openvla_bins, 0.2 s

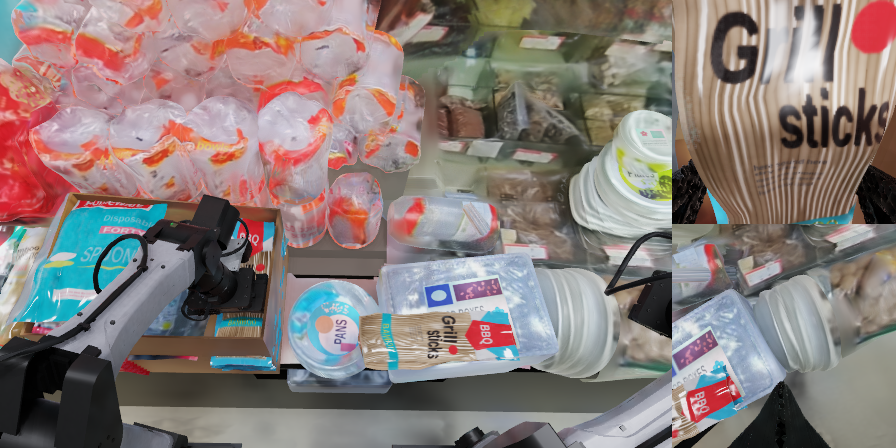R 409 102 606, 9 -1 100, 90 43 -8, 0. L -167 145 806, 18 49 85, 98 -7 -17, 85. Camera 1587, 1 -48 -88

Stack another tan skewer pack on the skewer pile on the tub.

128 128 128 128 128 128 0 125 126 126 129 118 138 222
